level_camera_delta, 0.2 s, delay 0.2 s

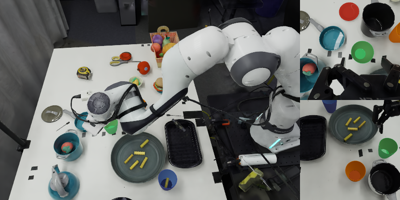R -194 830 542, -12 90 42, 98 3 21, 88. Camera 974, 0 78 62, 100 0 0

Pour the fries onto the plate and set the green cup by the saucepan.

R513498496499499496501
